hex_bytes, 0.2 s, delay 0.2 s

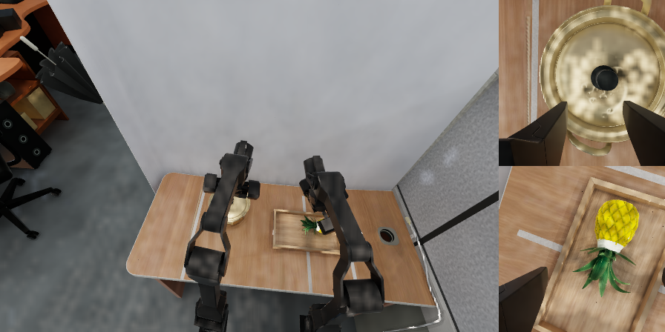R 259 711 374, 29 94 18, 29 9 -95, 78. L -55 711 438, -20 95 24, 98 21 -2, 39. Camera 880, 2 78 62, 100 -3 0

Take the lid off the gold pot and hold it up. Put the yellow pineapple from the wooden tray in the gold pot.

7FE8198177B682E8521827F280B82F8297C98028AC
